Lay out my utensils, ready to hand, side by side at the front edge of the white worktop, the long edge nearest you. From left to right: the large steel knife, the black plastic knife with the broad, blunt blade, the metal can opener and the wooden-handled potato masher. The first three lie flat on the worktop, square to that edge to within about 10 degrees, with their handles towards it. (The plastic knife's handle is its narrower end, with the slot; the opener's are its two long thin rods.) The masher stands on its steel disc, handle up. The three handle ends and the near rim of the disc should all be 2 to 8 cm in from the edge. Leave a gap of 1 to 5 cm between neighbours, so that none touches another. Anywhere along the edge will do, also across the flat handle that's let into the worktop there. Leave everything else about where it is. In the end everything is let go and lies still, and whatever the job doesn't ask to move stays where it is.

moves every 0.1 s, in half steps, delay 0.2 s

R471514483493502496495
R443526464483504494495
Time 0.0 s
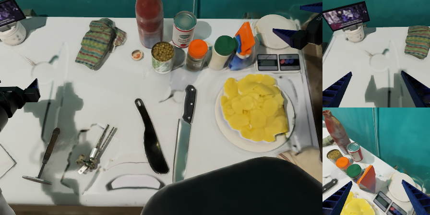C573 R580638353447559561575500566104e634612251 L397668321495558582600503505104e424651210

R415538445478504489490
R406544438475506486492
R395544434473504485489
R398544435473506485492
R400546435475506486488
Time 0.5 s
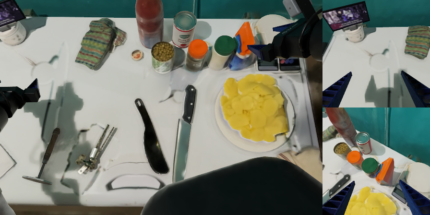C573 R562646342456573552580506559091e632604258 L397668321495558582600503505104e424651210

R402546435475506486492
R394542436475504486489
R392538437477506486492
R396538438477508486489
R398540438477508484493
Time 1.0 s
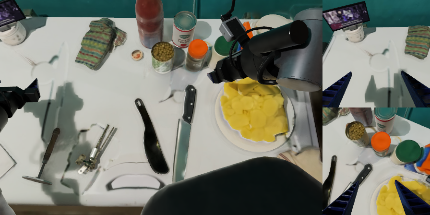C573 R537659324470589534586509550073e615605281 L397668321495558582600503505104e424651210

R399542441477510484495
R401542439477510484500e368498543
R403544440478510482500e369484530
R405542442478512480500
R411546444478512482500
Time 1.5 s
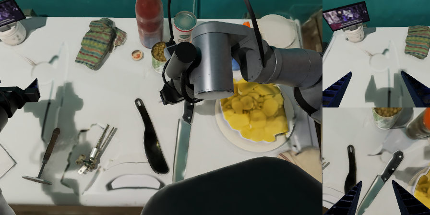C573 R510670307486598515592507539064e581613297 L397668321495558582600503505104e424651210

R418546449481512483500
R450546469489508487500e426488491
R475546486493504494500e466484496
R495528503
R500508500
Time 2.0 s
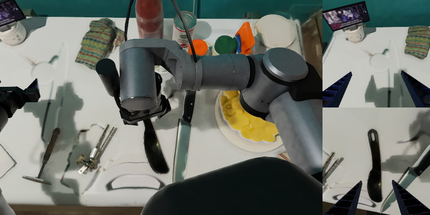C573 R490682295499600500595501531064e553614296 L397668321495558582600503505104e424651210

hold
hold
R491530504
R484560508502498500500
R493566504
R500554502
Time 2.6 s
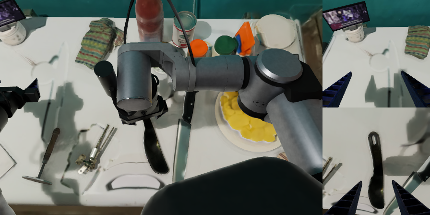C573 R488688296499600500595501531064e551614296 L397668321495558582600503505104e424651210

R500536500
R500526498
R500512500500500498460
R502506500499500498460e498494501
R501502502500500500460
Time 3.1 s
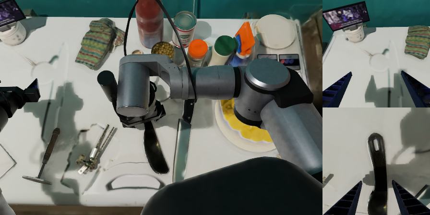C573 R488698296500600500595500531056e549619294 L397668321495558582600503505104e424651210

R501500504502500500468
R501500502500500500468
R502500500500500500468
R501468502
R501438502
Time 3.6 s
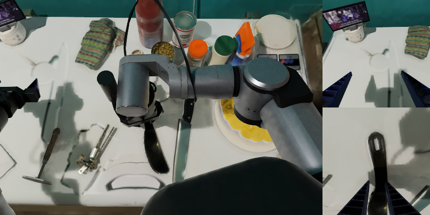C573 R488699296500600499595500531033e549618294 L397668321495558582600503505104e424651210

R495430503
R498438501
R500466502
R500490502
hold
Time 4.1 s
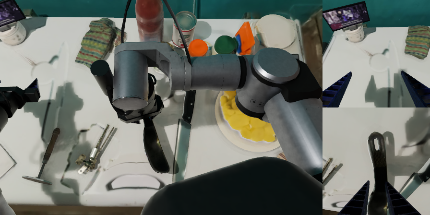C573 R488686296500600499595500531033e549612296 L397668321495558582600503505104e424651210

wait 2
R502496492500476500490
R504494484500452500490
R506492477500436500490
R508490473500424500490
R509492471500420500490e497474505
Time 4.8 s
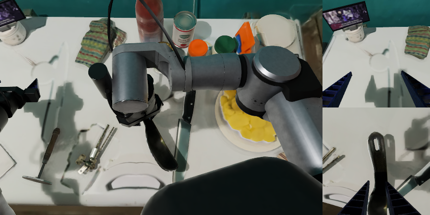C573 R488684294500600499585501553033e549611296 L397668321495558582600503505104e424651210

R507494473500422500490e495472505
R508496475502422499490
R507498473502420500490
R507500471500420500490
R507500473500422500490
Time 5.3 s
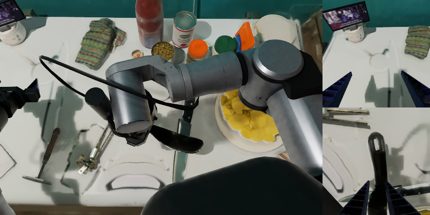C573 R490683286500600499526501597033e549607297 L397668321495558582600503505104e424651210

R507498473502420500490
R507498473502420500490e498480501
R507500473500422500490e498480501
R508502473500422498490
R509504471500422498490
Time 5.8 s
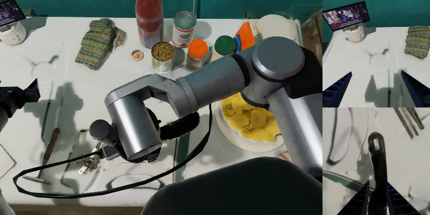C573 R492683279501600500452501588033e548604297 L397668321495558582600503505104e424651210

R507504471500420500490
R507506471500420500490
R508510473502422500490
R505524479502436500490
R506538483500452500490
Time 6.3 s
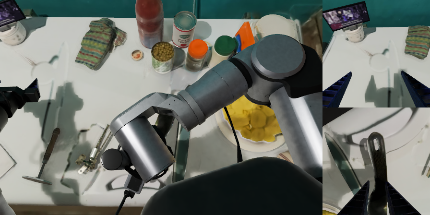C573 R494684271501600500405501531033e548603297 L397668321495558582600503505104e424651210

R505554489498474500490
R503562495498492500490
R502548499
R502532499
R498514500500500500520
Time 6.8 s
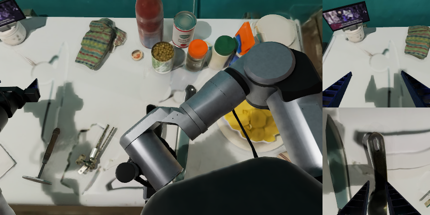C573 R494695268501600501400501503033e548607297 L397668321495558582600503505104e424651210

R498506500500500500520
R498502500500500500516
hold
hold
hold
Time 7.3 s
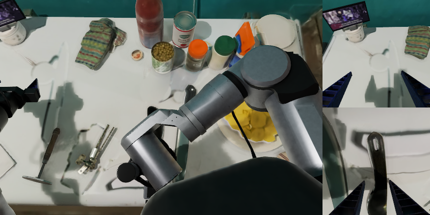C573 R494698268501600501400501503051e548609296 L397668321495558582600503505104e424651210

R500474500
R500448500
R508426518501504502500
R521420532501506502500
R541440559502512500507
R559460580501518502507
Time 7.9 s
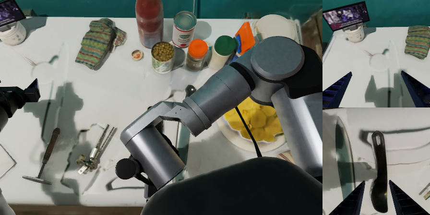C573 R497687270501600500400501505051e552603298 L397668321495558582600503505104e424651210

R573482591500522500507
R573496590500522500500
R568512584500522502500
R561524578500520502500
R541536551500512500500
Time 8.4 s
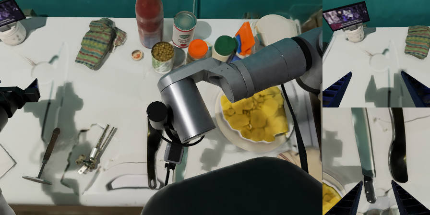C573 R513681291501600501402501522061e573597301 L397668321495558582600503505104e424651210

R523542526500506500500
R509526506
R503508503
hold
hold
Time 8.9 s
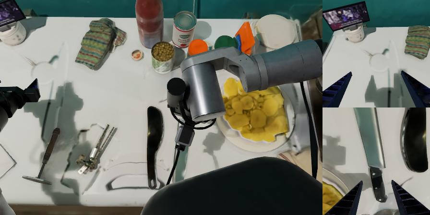C573 R520688300500600500404500529061e582599300 L397668321495558582600503505104e424651210

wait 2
R502520509
R503542515500498500500
R504546507
R504538501
R502528499
R502520499e489490504
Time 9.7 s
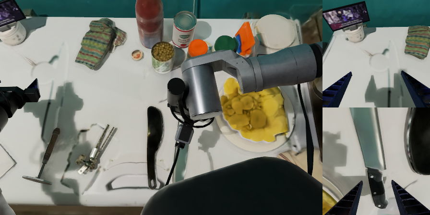C573 R521695303500600501404500528061e582602299 L397668321495558582600503505104e424651210

R500508498500500500460e491484504
R501500502500500498460
R500500500500500500460
R500500498500500500468
R500500498500500500468
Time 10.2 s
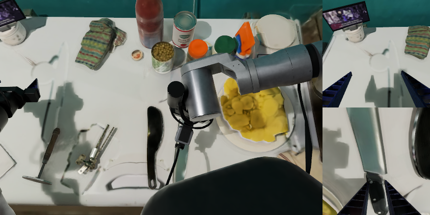C573 R521698303500600501404500528033e581602300 L397668321495558582600503505104e424651210

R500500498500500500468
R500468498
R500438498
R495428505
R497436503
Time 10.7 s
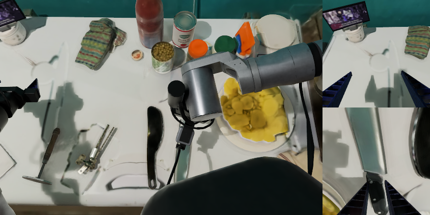C573 R521695302501600500404501528033e581600300 L397668321495558582600503505104e424651210

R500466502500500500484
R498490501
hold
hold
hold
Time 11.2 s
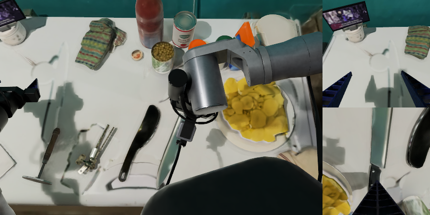C573 R521685303500600500404500529000e582594300 L397668321495558582600503505104e424651210

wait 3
R470488478500504500517
R440474457500506500517
R411474435501506502536
R400482427502510500526
R393492421500508500532
R393498425500510502520
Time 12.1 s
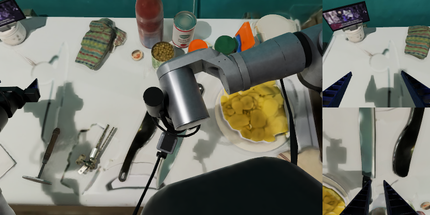C573 R507681292501600500406500534034e568595300 L397668321495558582600503505104e424651210

R398512426500510502512e388534469
R405520432500510500500e394540460
R439536455500508500500
R468544480
R491530496
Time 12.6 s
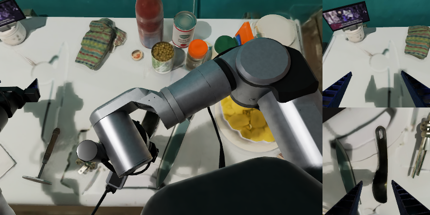C573 R482684273500600500409500541061e540601294 L397668321495558582600503505104e424651210

R499508498
hold
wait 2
R500524502
R497546503
R500548500
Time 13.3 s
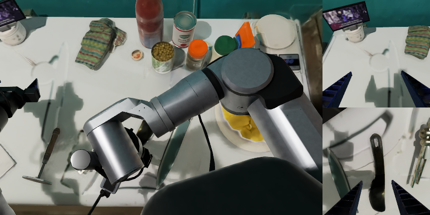C573 R479689271500600501409500542061e536604292 L397668321495558582600503505104e424651210

R500538500
R500526500
R502518499
R500510498500500500460
R500504498500500500460
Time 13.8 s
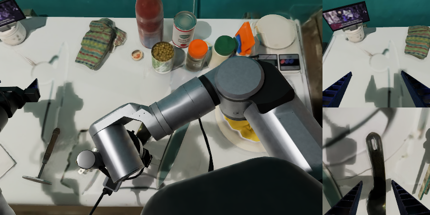C573 R479698272500600501410500543061e536609291 L397668321495558582600503505104e424651210

R498502500500500500460
R500502500500500500468
R500502498500500500468
R500502498500500500468
R500474498
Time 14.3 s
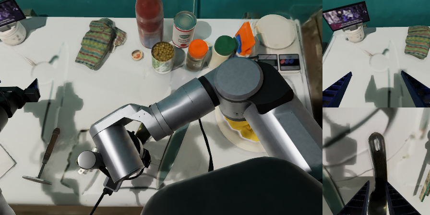C573 R479698272500600501410500543033e536609291 L397668321495558582600503505104e424651210

R500446498
R496458501
R498486501
hold
hold
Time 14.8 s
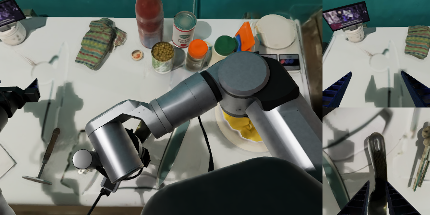C573 R479692272500600501410500543033e536606292 L397668321495558582600503505104e424651210

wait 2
R515500495500480500490
R533500489500462500490
R546506486500452500490
R549512483500446500490
R536522486500462500490
R521532491498480500490
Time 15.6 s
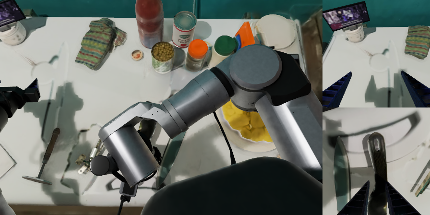C573 R486692270500600501401500516033e541605294 L397668321495558582600503505104e424651210

R509528496498492500490
R504522499
R500512500500500500515
R500506498500500500515
R498504500500500500512
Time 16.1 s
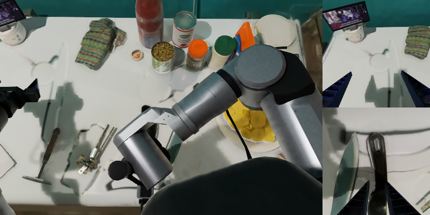C573 R490697268500600500400500502034e545607295 L397668321495558582600503505104e424651210

Re494490499
Re494490499
hold
hold
hold
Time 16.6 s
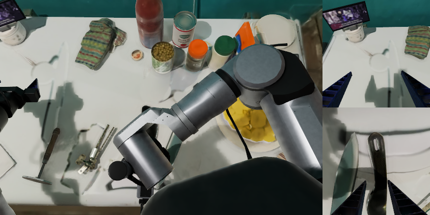C573 R490698268500600500400500502046e544605296 L397668321495558582600503505104e424651210

R500470500
R502438500
R515422524501506502500
R535422543501512502500
R561444572502522500510
R575468590500528500510
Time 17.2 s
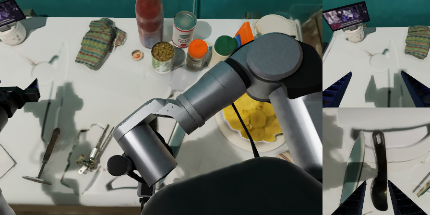C573 R493686271500600500400500506046e549599297 L397668321495558582600503505104e424651210

R585490599498532500511
R586498597500532500506
R583512590500530500500
R580524587498530500500e582516491
R556538559499520498500e549526493
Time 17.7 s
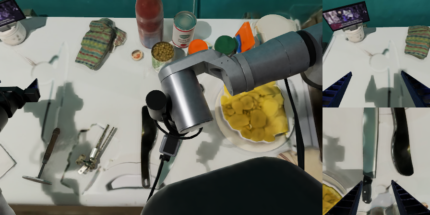C573 R513680295500600501405499532061e573593301 L397668321495558582600503505104e424651210

R529544532500510500500
R510528509
R508510502
hold
hold
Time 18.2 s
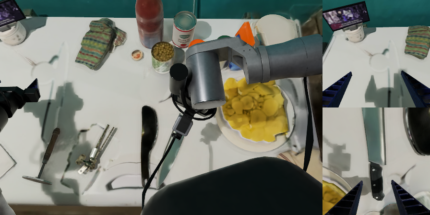C573 R522688306500600500410500543061e584597299 L397668321495558582600503505104e424651210

R501522502
R503546503
R505548497
R503540497
R500526498
R502518499
